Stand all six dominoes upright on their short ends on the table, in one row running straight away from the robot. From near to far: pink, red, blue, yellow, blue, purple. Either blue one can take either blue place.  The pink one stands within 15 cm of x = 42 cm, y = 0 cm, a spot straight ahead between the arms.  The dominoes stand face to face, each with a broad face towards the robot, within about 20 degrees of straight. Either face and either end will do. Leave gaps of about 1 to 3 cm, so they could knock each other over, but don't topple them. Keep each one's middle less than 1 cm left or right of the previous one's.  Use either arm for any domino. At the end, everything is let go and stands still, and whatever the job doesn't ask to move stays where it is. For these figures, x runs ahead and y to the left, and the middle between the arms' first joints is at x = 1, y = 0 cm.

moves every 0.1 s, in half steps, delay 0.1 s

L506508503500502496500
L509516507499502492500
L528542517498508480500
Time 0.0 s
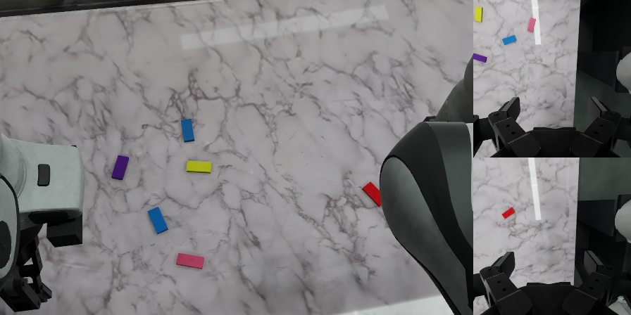C565 R556666307498600496510496401085e570578193 L445667293502600494513494401085e458577181

L545568528498512468500
L569612543498518451500
L587646551497522439500
L602684559498526429500
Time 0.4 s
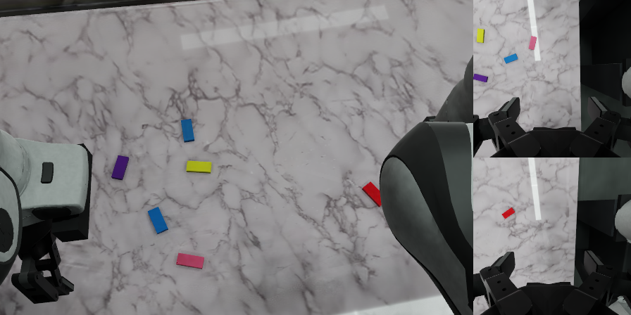C565 R556666307498600496510496401085e570578193 L454678298523597494504493400085e455574193

L607708563499528425500
L602718561500524432500
L589722561501522440500
L568698556501518458500
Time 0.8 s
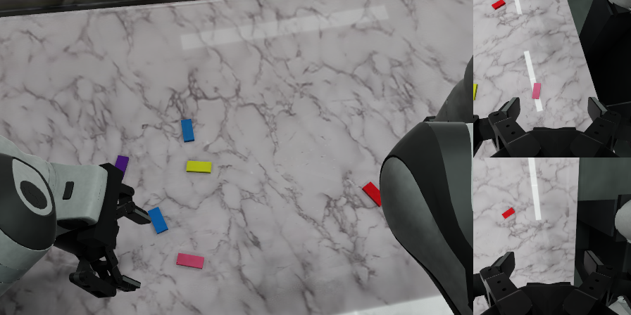C565 R556666307498600496510496401085e570578193 L472705304559580491490496401085e451573224

L552676553504514470500
L539632541503512478500
L535594530502508482500
L523554523501506488500
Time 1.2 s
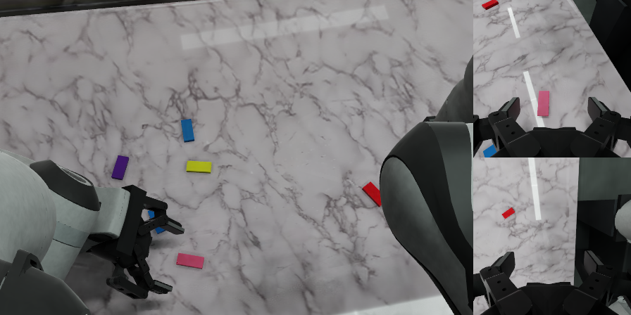C565 R556666307498600496510496401085e570578193 L478726308566574488484498401085e456580252

L516528516501502490500
L513510512501500492500
L509502507501500492500
L509500505501500492500
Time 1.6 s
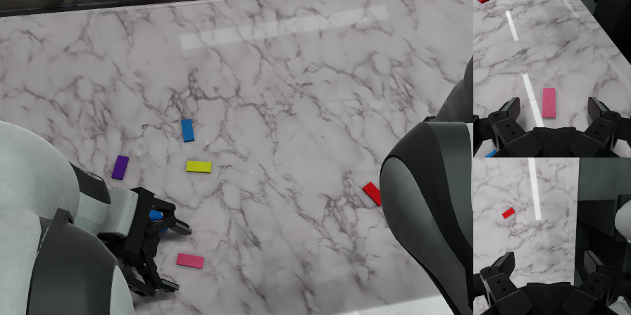C565 R556666307498600496510496401085e570578193 L480732310567573487482499402085e458585260

L510500503501500492500
L508500501501500492500
L508500501501500492500
L508500501501500494500
L506502501
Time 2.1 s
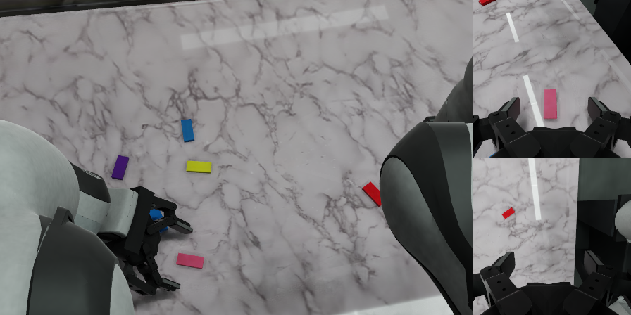C565 R556666307498600496510496401085e570578193 L480732311569572487482500402085e458585260

L504502502
hold
hold
hold
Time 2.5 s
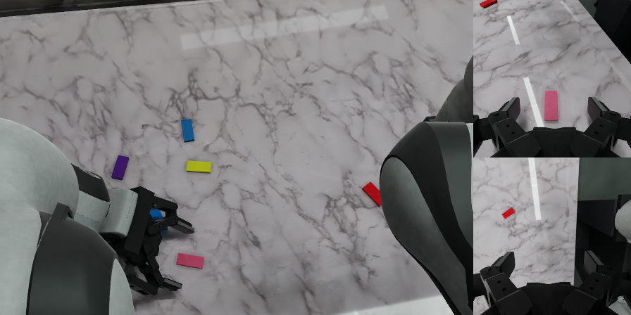C565 R556666307498600496510496401085e570578193 L481732311569571487482500402085e458586261

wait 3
L502506500
L503516504
L503518504500498500500
L501520506
L500514504500498500460
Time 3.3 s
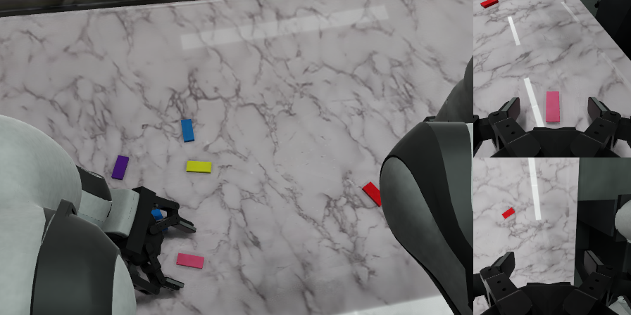C565 R556666307498600496510496401085e570578193 L482734311570570488483500401085e458586262

L498506504500500502460
L498502504500500502460
L498500502500500502460
L498500500500500502460
